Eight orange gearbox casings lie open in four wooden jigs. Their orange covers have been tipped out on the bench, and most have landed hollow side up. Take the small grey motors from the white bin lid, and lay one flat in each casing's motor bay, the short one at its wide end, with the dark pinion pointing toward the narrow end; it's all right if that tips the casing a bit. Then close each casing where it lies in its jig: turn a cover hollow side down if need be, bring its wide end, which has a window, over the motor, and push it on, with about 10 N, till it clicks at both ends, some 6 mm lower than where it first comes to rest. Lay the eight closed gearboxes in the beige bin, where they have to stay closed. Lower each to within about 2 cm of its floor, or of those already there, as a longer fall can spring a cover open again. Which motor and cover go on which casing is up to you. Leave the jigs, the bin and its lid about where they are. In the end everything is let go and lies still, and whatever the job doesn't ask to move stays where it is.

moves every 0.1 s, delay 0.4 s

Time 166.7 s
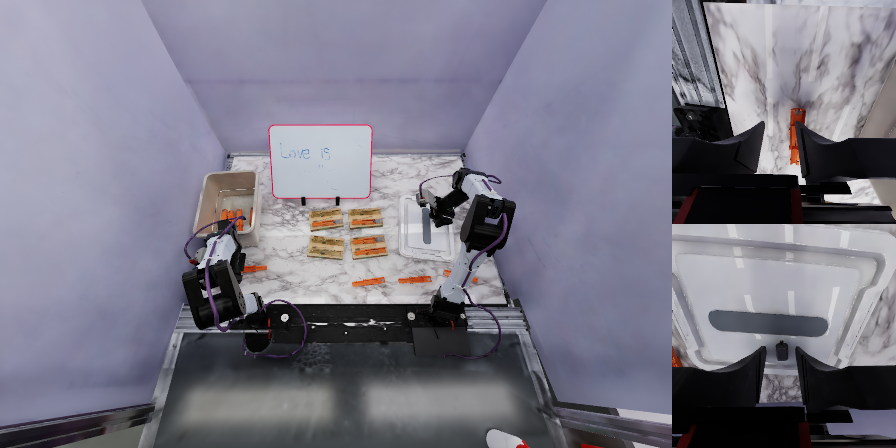C560 R598731387461592500503501600048 L408734328461591487494511599051

L494502517510497503500
R500500500500500500481 L496499512507498502500
R500500499500500500481 L498495506504499501500
R500500500500500500470 L499487504503500501500
R500500500500500500483 L500478502501500500500
R500500500500500500475 L496477510506500501500
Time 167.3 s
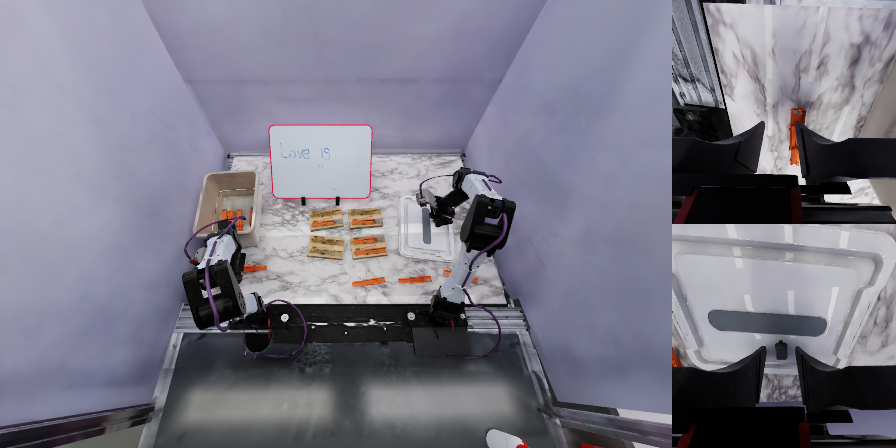C560 R599731388461592500503501600045 L408734328460591487494511599051

R500500499500500500481 L492479520511499503500
R500496500500500500482 L490487526516499504500
R500491500500500500482 L489492529518498504500
R499481499 L489498528517498504500
R498471498 L490503525515498503500
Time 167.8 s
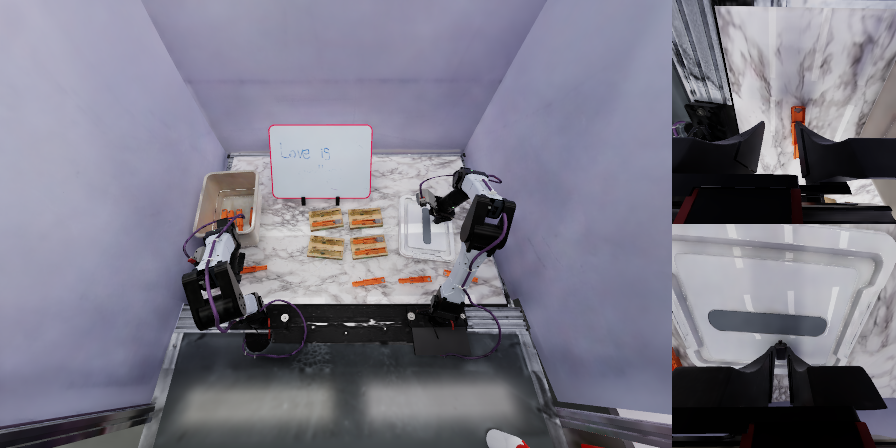C560 R599731388461592500503501600019 L408731327461591485494513599051

R485469491500499501490 L494509519512499502500
R473469484500498503490 L495511517510499501500
R452478472499496505490 L495510516509499501500
R432489462498494507490 L495508516509499501500
R420501453496494509490 L495503516510499501500
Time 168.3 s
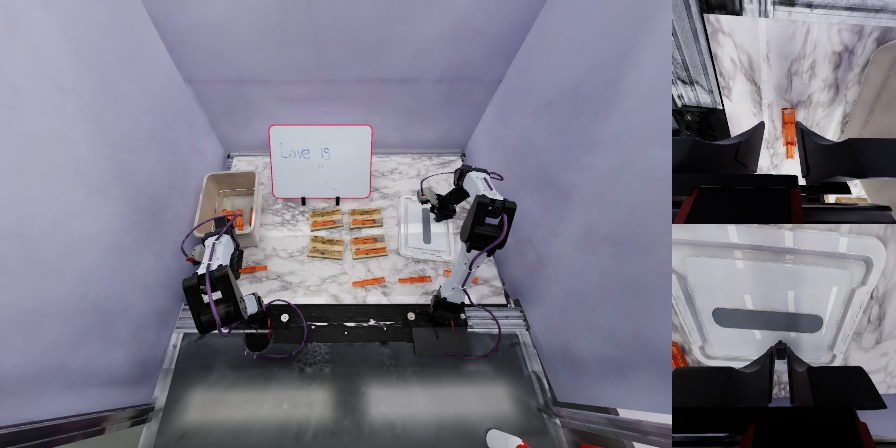C560 R599727388461592500503501600019 L406731331459591492493506600051

R418505456498495510490 L495500516509499501500
R421505463500497510490 L496497515509499501500
R422505466501497510490 L496497515508499501500
R421505468501498510490 L496497514508499501500
R422506467501498510490 L496497514508499501500
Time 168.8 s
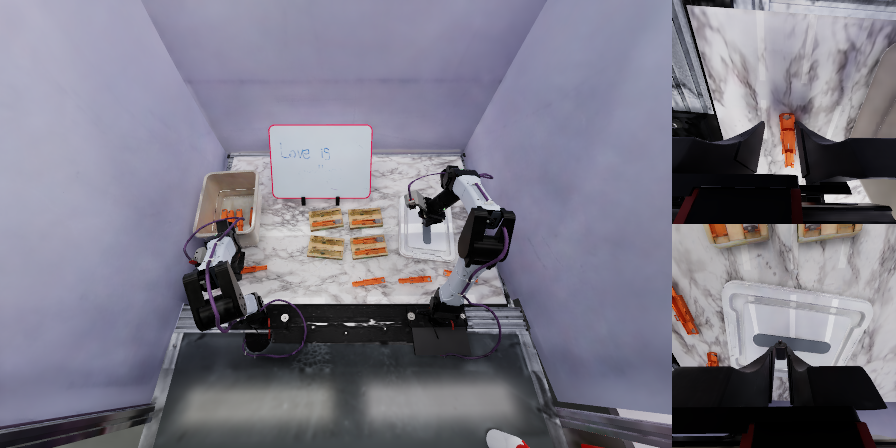C560 R580719376457590496495502600019 L406736331459591493493505600051

R432510472500500510490 L497497512507499501500
R442515477500501509490 L498497509506499501500
R461519489501503507490 L499497505504500501500
R474522496501503505490 L499498503
R485517502502503504490
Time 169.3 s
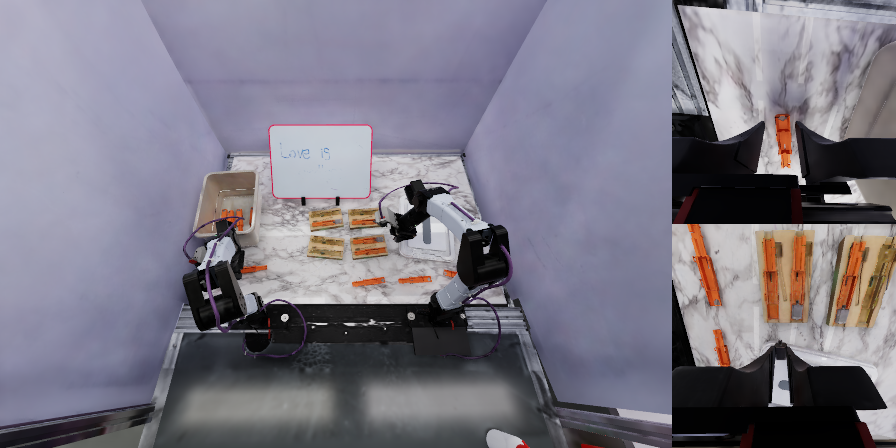C560 R551720359450586490486503599019 L405736333458591496493501600051

R490512504502502504490
R492510502501500503490 L500501498
R493509499 L501501498
R494509498 L501501498
R494509497
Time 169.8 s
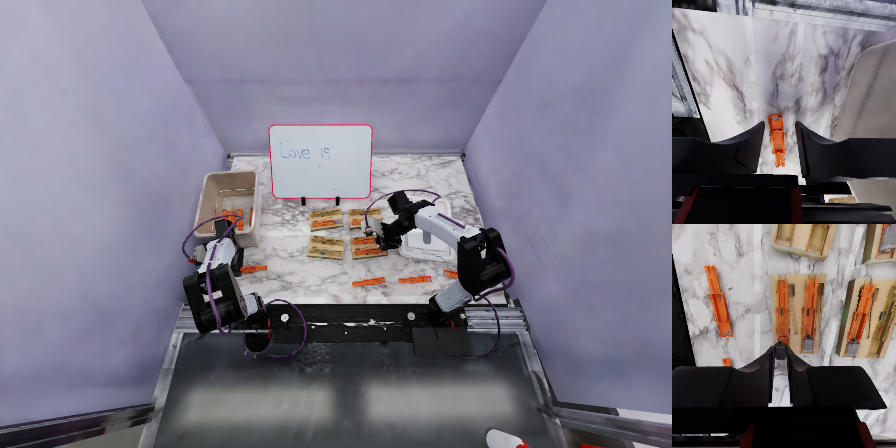C560 R540725354446584491487502599019 L405735335457590501493496600051

R494509497
R495508497
R496506498
R498504499
hold
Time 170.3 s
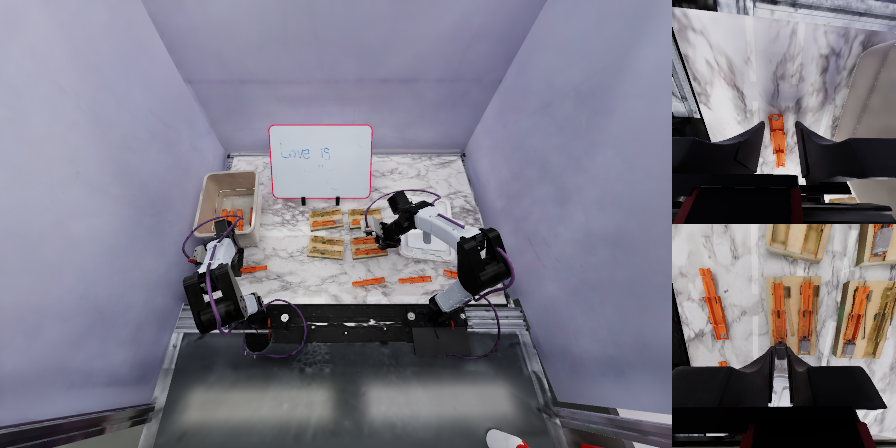C560 R539725355445583493487500599019 L405735335457590500493496600051

hold
hold
hold
R502503500 L500500499499500500481
R502506501499500501490 L500500499499500500481
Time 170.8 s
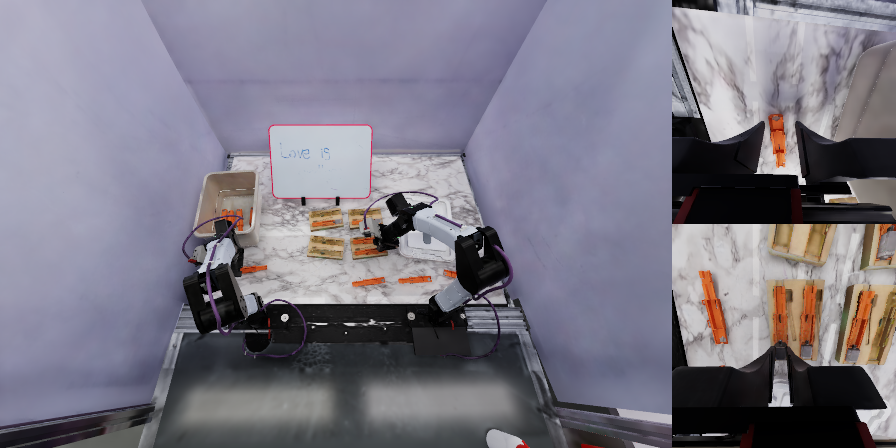C560 R538727355444583492487501599019 L405735335457590500493496600051

R503509502 L499500499500499500469
R504510503498499502490 L499500500500500500482
R504506504 L499500501500500500472
R504503504 L499500501500500500478
R505502504 L499494501500500500479
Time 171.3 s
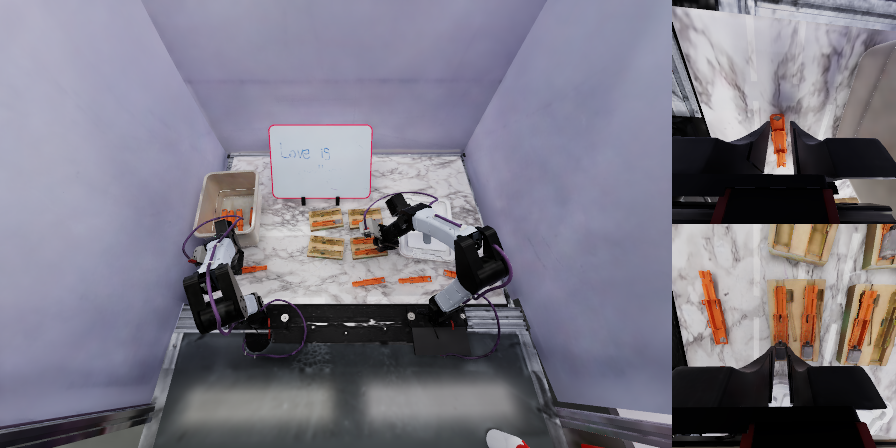C560 R538728354444582491487502599019 L405735335458591500493497600031

R506502503 L500489501500500500479
R507502503 L499477501
R508502503 L498466503
R509501503 L498463505
R510501502 L498467504
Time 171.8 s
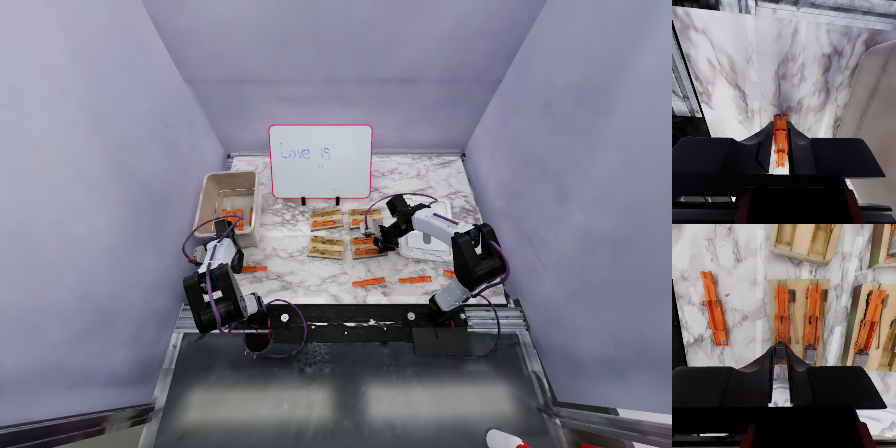C560 R538730354442581489486504599019 L405735334458591499493497600022

R508501502 L500480500
R507501500 L500488499
R505500500 L500492500
R505501499 L499492503
R505501499 L498492505
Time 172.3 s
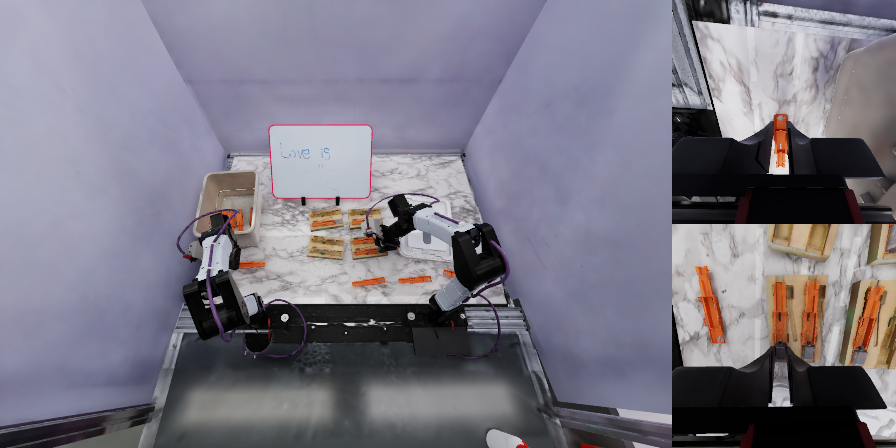C560 R539730355442581490486503599019 L405726335457591500493497600022

R505501499 L498492506503500501490
R505500499 L498492506503500501490
R503500499 L498494504
R502500499 L499497502
hold
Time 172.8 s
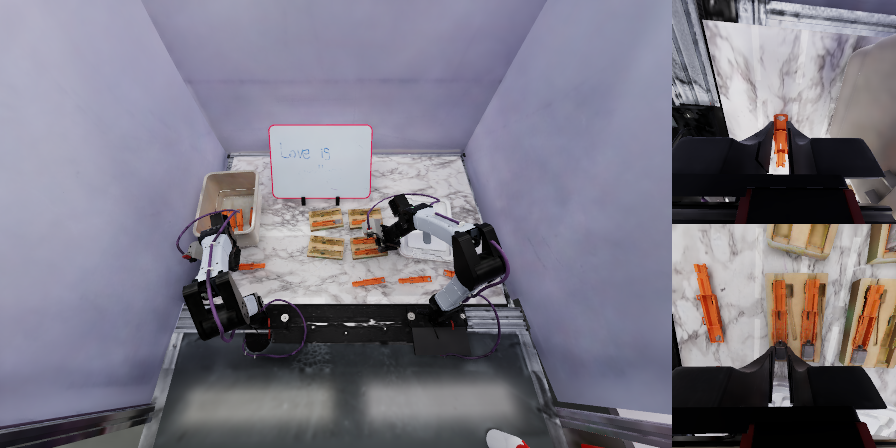C560 R540730355442581490486503599019 L406726334458591497493500600022

hold
hold
hold
hold
R500500501501501500518 L505499500501506499490
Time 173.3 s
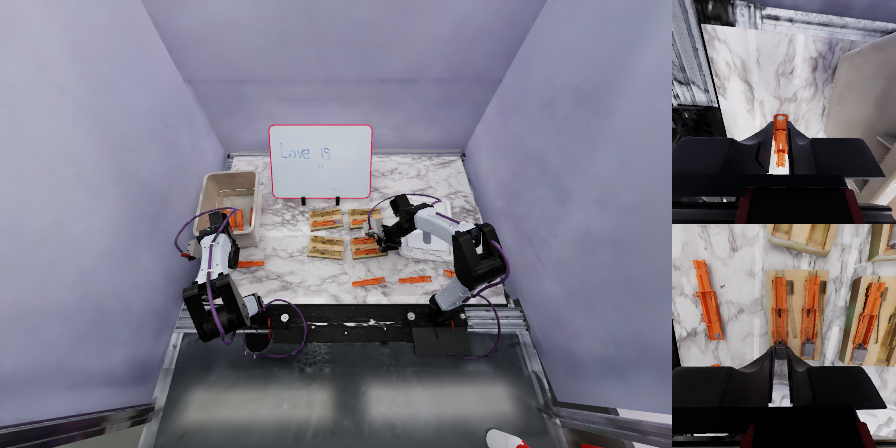C560 R541730355443581489485502599019 L405724335457591500493497600022

R500500501501500500518 L510497501503512499490
R500500501500500500517 L524493503506528498490
R500499500 L536492503509542497490
R500495500 L548493503510555496490
R500490501 L553493504510561496490
R500478501 L556493506511565497490
R499466503 L557494507512567499490
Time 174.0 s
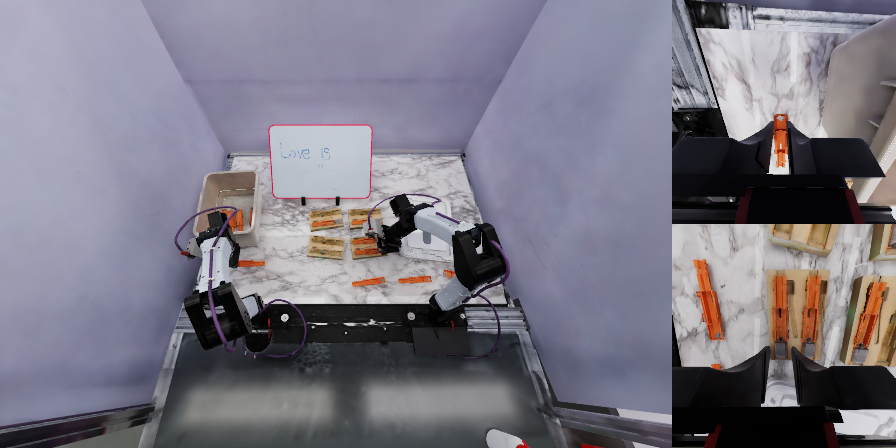C560 R541730355443581489485503599035 L407721336458590509504492600022

R495455507497505504532 L557494507515567503490
R492449508492509508532 L556493508518566506490
R488451506479517514523 L556491509522565509490
R484455503466524519500 L555489510525564510490
R479461501455529524500 L554487511528563511490
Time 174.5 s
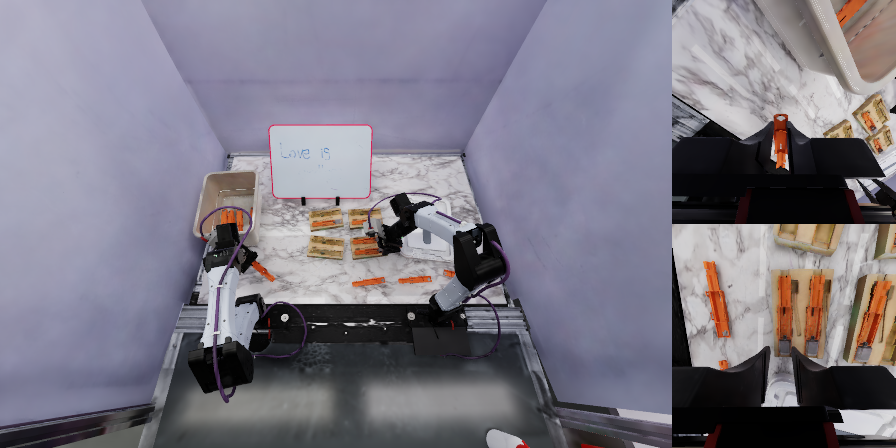C560 R541727354444582487485506599039 L425715336480586548566476571022

R475464499449531527500 L554486512529562511490
R472461498447532529500 L554485512533560512490
R471455502447533530500 L556483512537559512490
R473457505456529527500 L556481511543557511490
R478464506463524524500 L556478511547555510490
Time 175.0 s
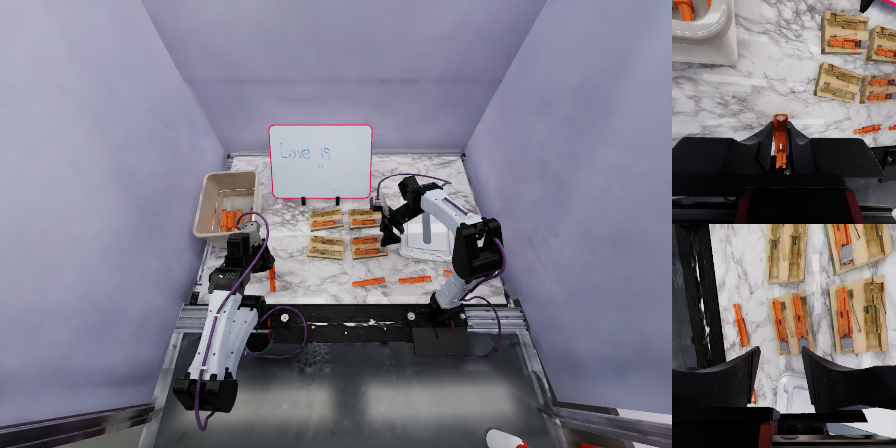C560 R538714359427567483506531595066 L443711337517570569597477499022

R482470506470519521500 L556475510549553510490
R484466509476517519500 L557473509551553509490
R486464512482516517500 L558470508553552508490
R487465513485514516500 L558470506555551506490
R488466514488512515500 L559471503558549504490
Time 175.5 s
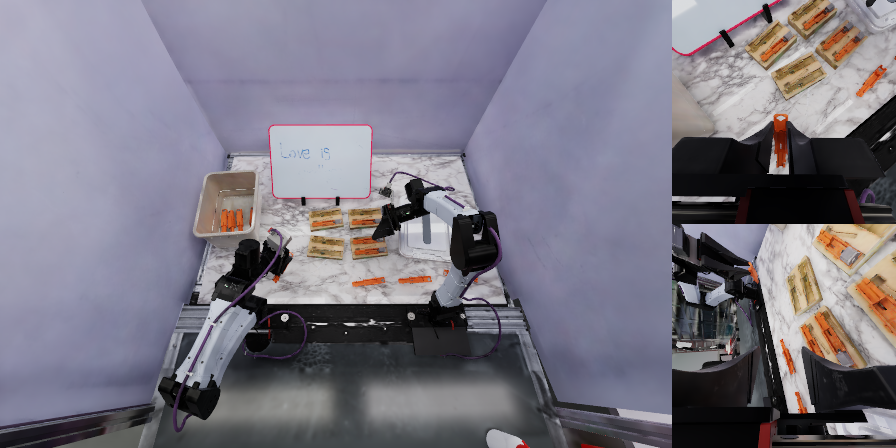C560 R531707358407534485522581554066 L461708339556549567576504435022

R489468514489511514500 L559469500561548500490
R489467513490511513500 L558466498564546496490
R490466512491511513500 L556462496567544493490
R483465510490513513500 L555458492569544490490
R477466508489515513500 L554454488572545488490
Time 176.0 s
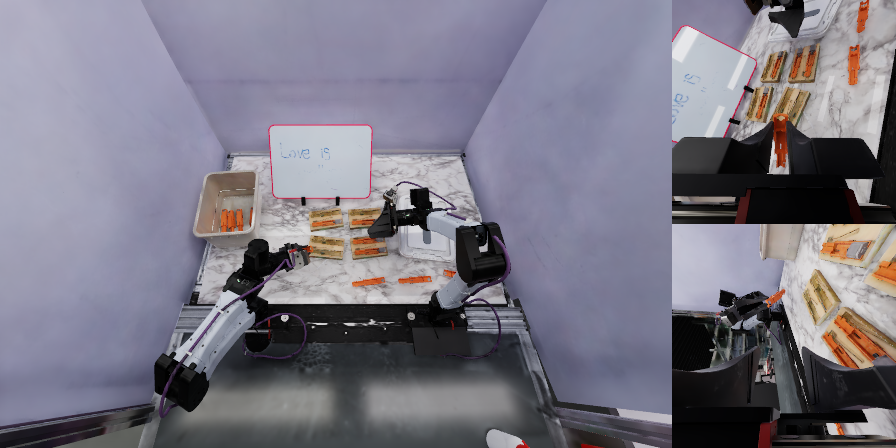C560 R527703359402518499517596522066 L478704342585527546528551418022

R471472505492513511500 L552455486567541487490
R470477504496511509500 L551453487562537487490
R475481506501509506500 L541454486549526487490
R480486506503508504500 L532462486536518489490
R486490507504507503500 L519480487520511493490
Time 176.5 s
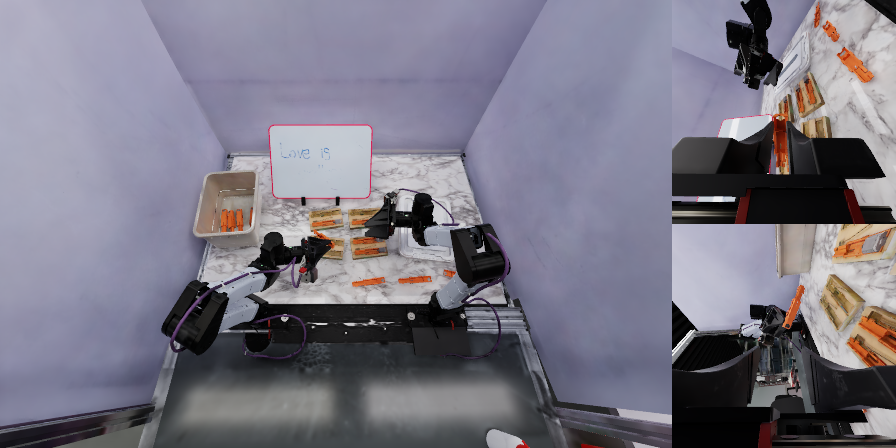C560 R523697359401507508507600500066 L496703345599511511496588452022

R488492506504506503500 L512491489511507496490
R490492505504505502500 L506494491507505497490
R490493504504504502500 L504494491505504498490
R491494504504504502500 L504495492504504498490
R492494504504504502500 L504496492504504498490
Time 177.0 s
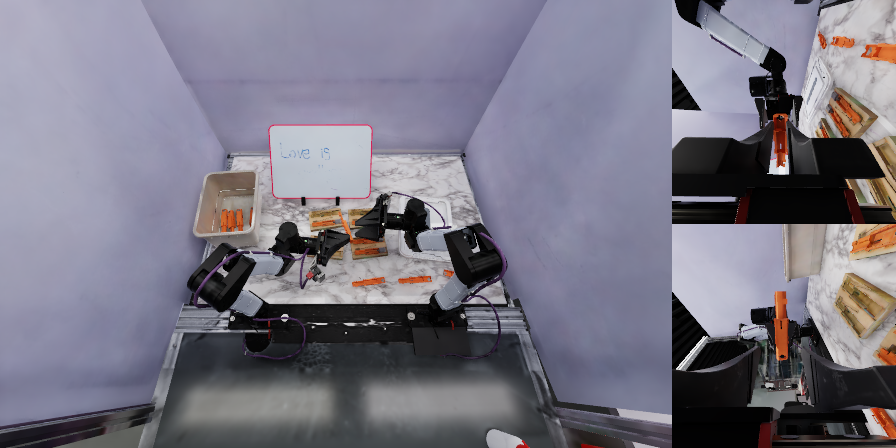C560 R515694358401504512503600495066 L510693345599502489497600495022

R494493505504504502500 L504496492503504498490
R495494506504504502500 L503497493503503499490
R496494506504504502500 L501498495502502499490
R496493505504504502500 L500499497
R496493505505504502500
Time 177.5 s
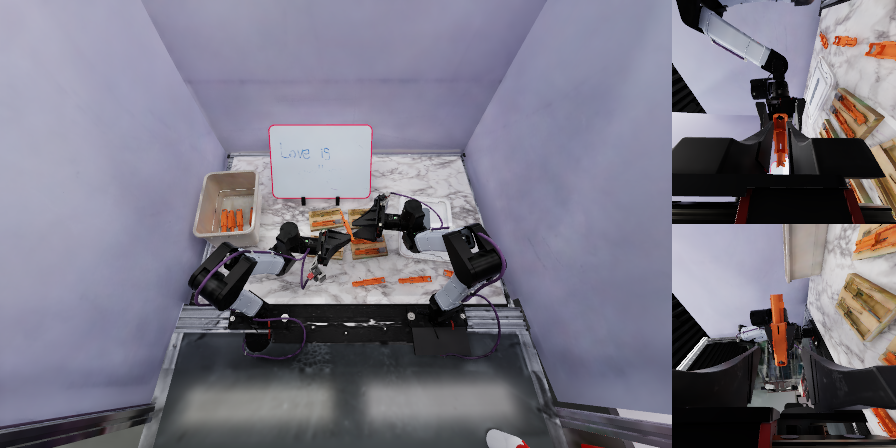C560 R513693358401503513503600495066 L511692344599501487499600499022

R496494504504503502500
R498495503503502502500
R499497502 L500502500
L500502500
L499502500
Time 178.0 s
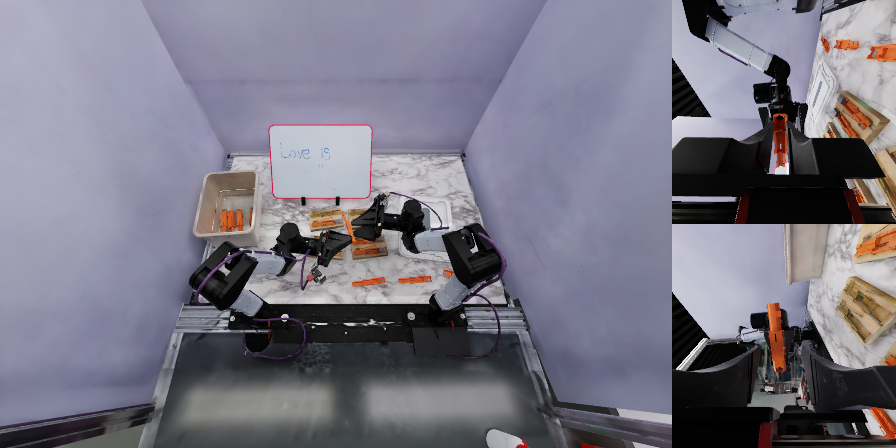C560 R512693358401503515502600496066 L511691343599500485500600501022

L499502500
L499502500
L499502500
hold
hold
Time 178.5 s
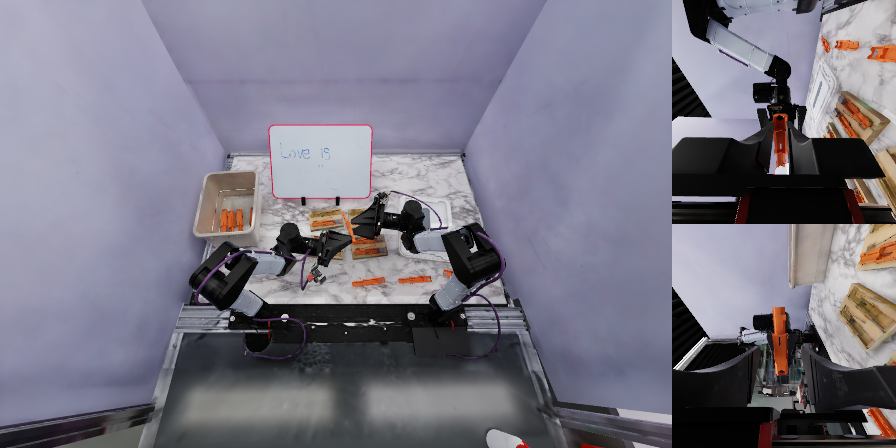C560 R512692359401501517500600499066 L511691343599500485500600502022

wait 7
R500501500500500499462
R500501500500500499462
R500500500500500499473
hold
hold
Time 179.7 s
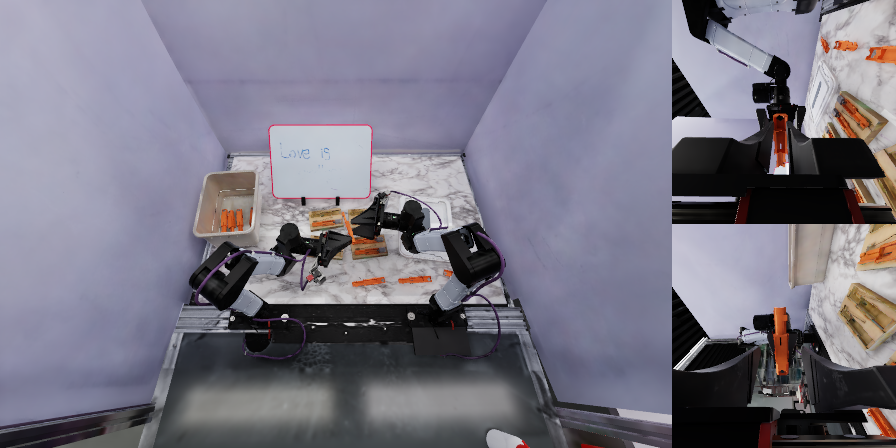C560 R512692359401501517500600499062 L511691343599500485500600501022

R500498500
R500497500
R500497500502500501483
R500496500502500501483
R500496500502500501475
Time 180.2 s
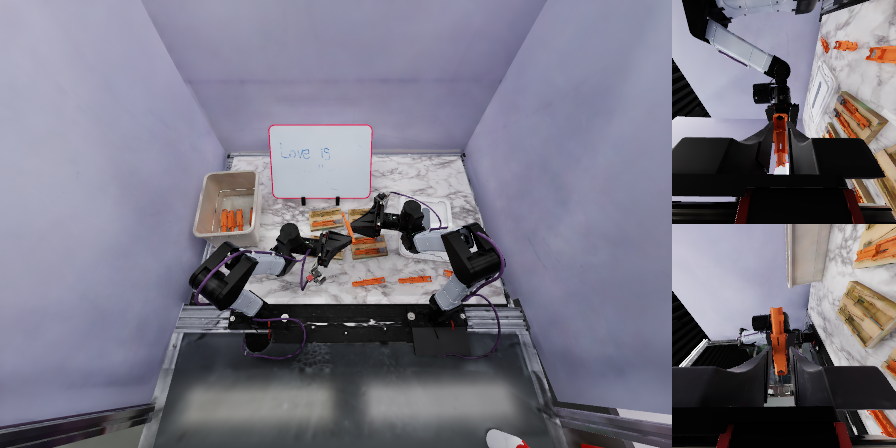C560 R512693359401502516502600497029 L511691343599500485500600501022

R500497500501500501482 L501498501
R500497501501500501483 L501498501501500500524
R500497500501500501483 L501498501501500500524
R504497502 L496498500501500500522
R508497503 L492498499
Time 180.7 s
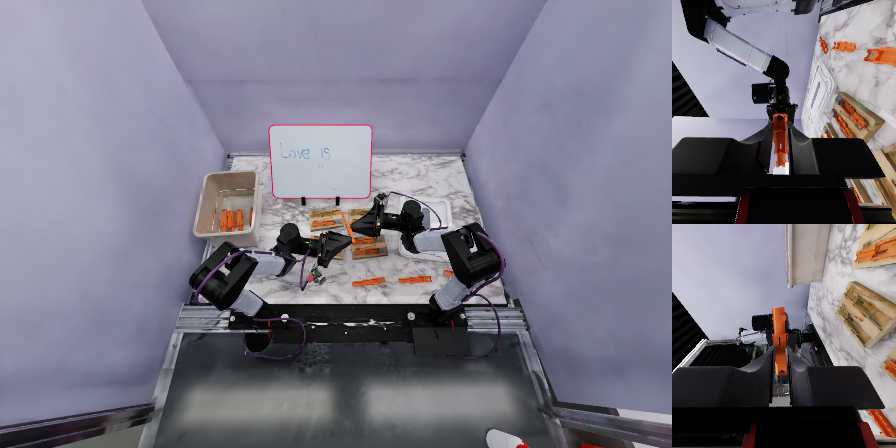C560 R512693359401502516502600497017 L511692343599501485499600500022

R515501508506496496490 L484498495
R521505512512491492490 L477500492
R519507515515488490490 L477502491
R514508512517486489490 L481502492
R509513505515485488490 L489503493499503501500
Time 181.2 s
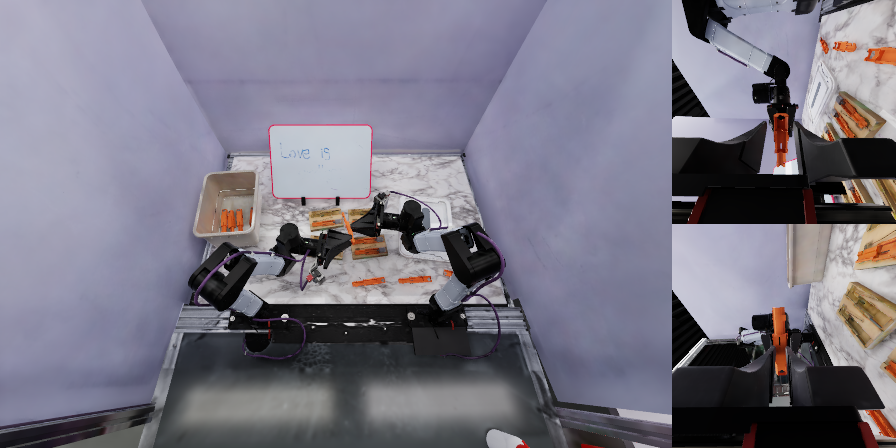C560 R512693359401502516502600499017 L510691343599500485500600501044

R508519502513484487490 L495505495498503501500
R509521502512484486490 L498505496498502501500
R511524503511485486490 L498505497
R512528502510484485490 L498505498
R513530499509484485490 L498505498
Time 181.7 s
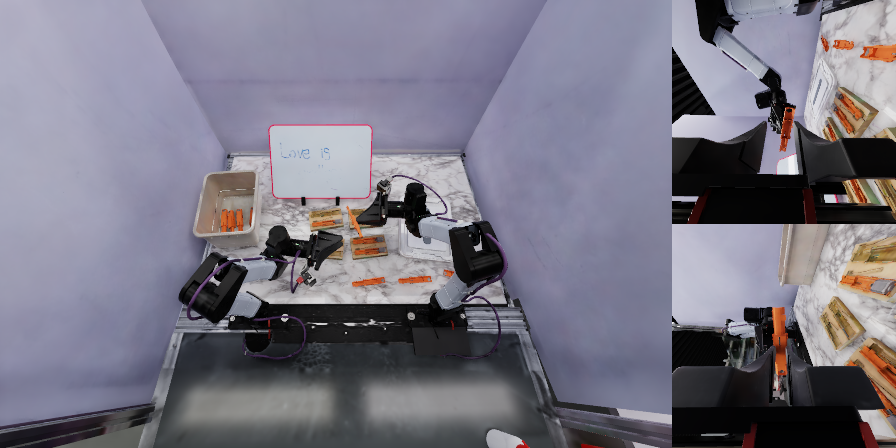C560 R517692366401510506511597522017 L503690341599500486501600503044

R514528498511483484490 L499503499
R515527498512483483490 L499502500
R517531502520478478490
R519534507527473473490
R521538510533469468490
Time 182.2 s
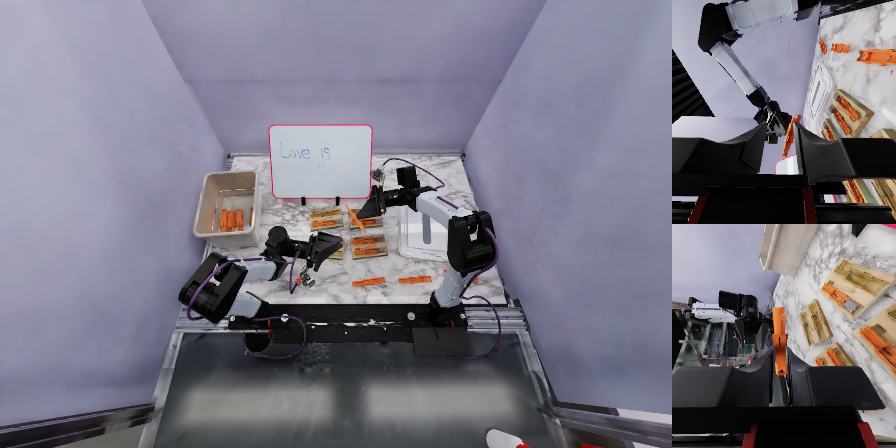C560 R518696372404526494520586547017 L503691340599500484500600502044

R522540507535466465490
R525540507535465464490
R527540511536465463490
R526540513532469466490
R525540514529473469490
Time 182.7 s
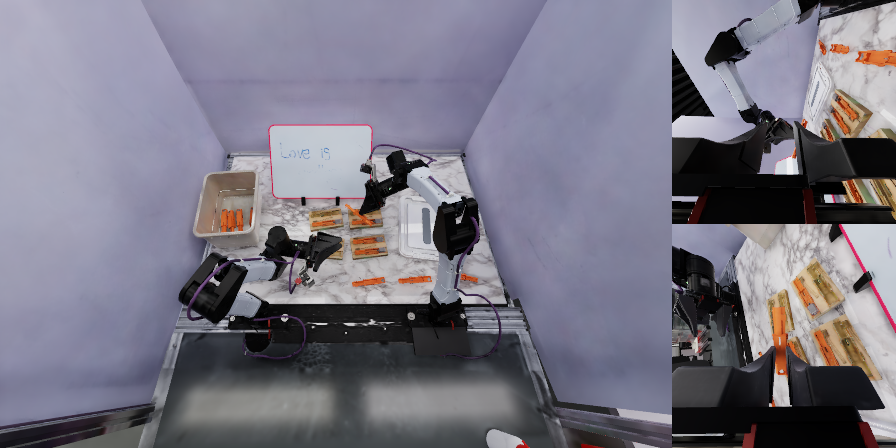C560 R521703380417554486522555580017 L503691340599500484500600501044

R520539511519481477490
R517541507512487484490
R513536503505493490490
R508531500502497494490
R504522499500498496490
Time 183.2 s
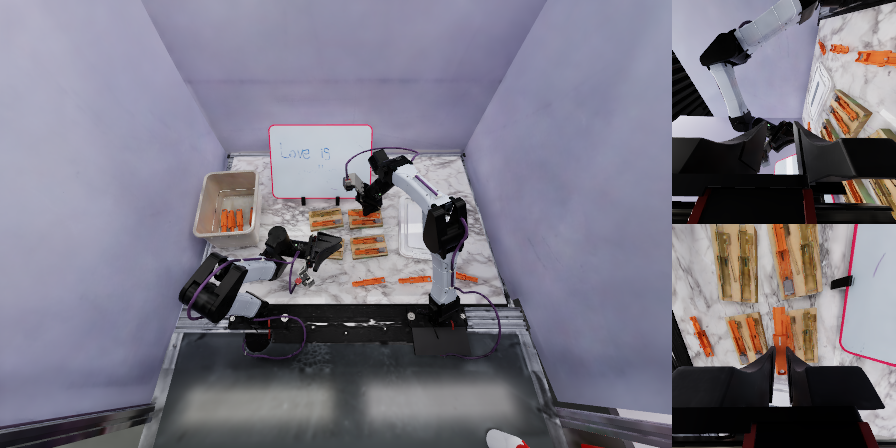C560 R525713385447585492499508600017 L503691340599500484500600501044

R503518497498499497490
R503513495497499498490
R504513493496500498490
R504513492495500497490
R505512491494500497490
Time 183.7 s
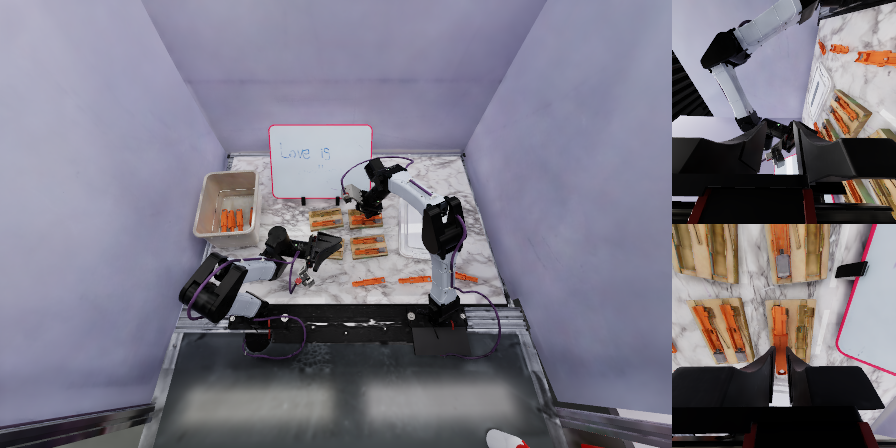C560 R528722387456590497491499600017 L503691340599500484500600501044

R504511491494500497490
R504511491494500498490
R504510491494500498490
R504509492495500498490
R503506493496500498490
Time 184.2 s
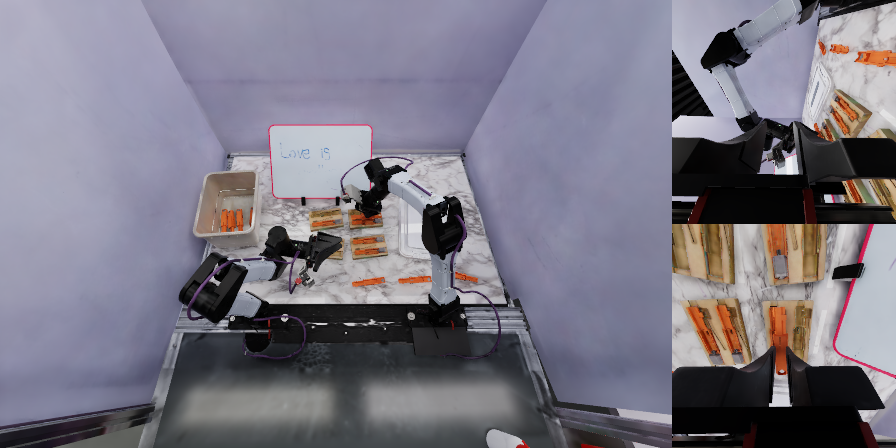C560 R527722388456590499491497600017 L503691340599500484500600501044

R502503495
R501501497
hold
hold
hold
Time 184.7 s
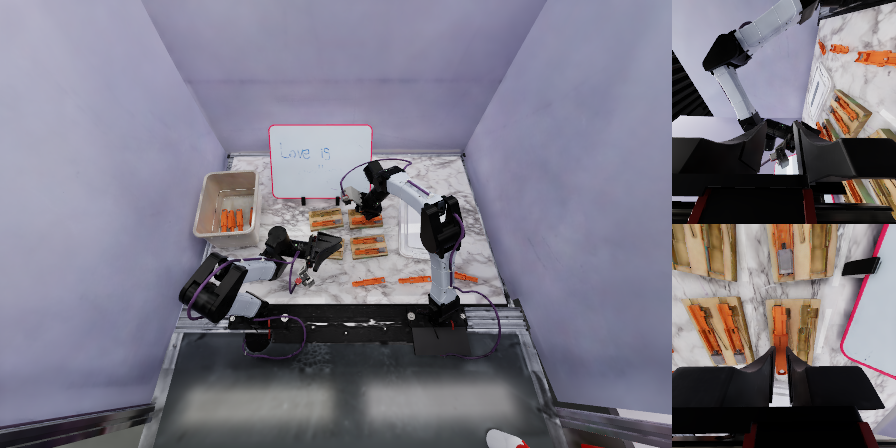C560 R528725387458590495491501600017 L503691340599500484500600501044

hold
R500501500
hold
R501503501
R500504501500499500490
R500504502
R500504503
R500502503
R500500503
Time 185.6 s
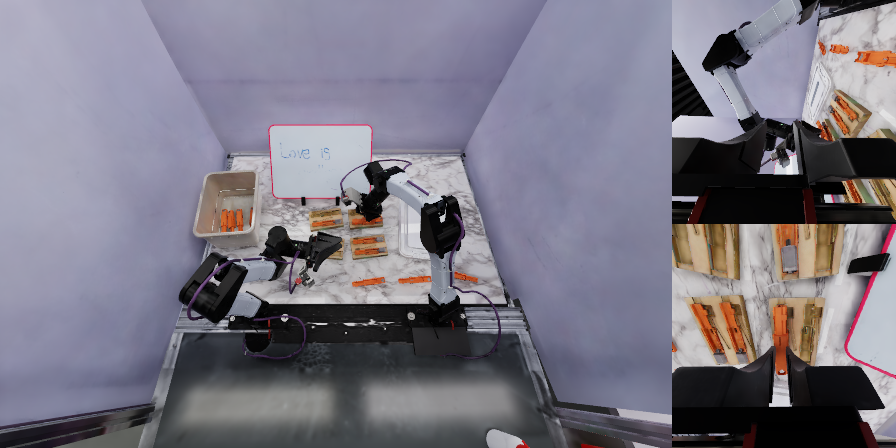C560 R528725386458591494491502600017 L503691340599500484500600501044

R500500503
R500499503
R500499503
R500499503
R500499503
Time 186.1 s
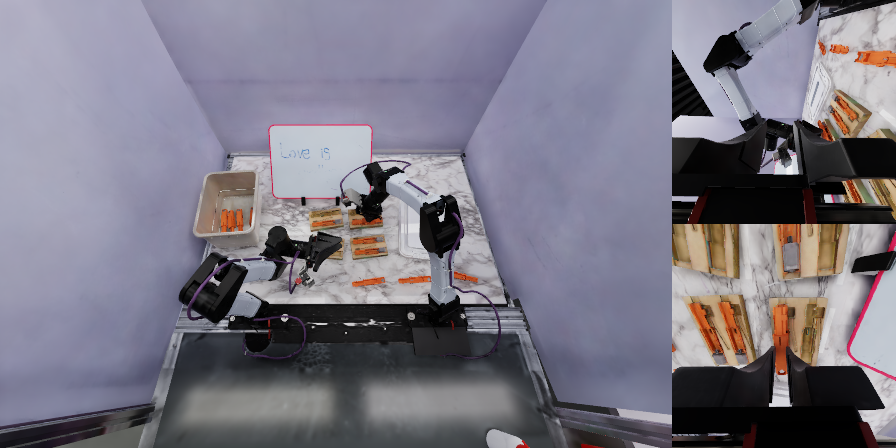C560 R529726386459591493490503599017 L503691340599500484500600501044

R500499503
R500499502
R500499502
hold
hold
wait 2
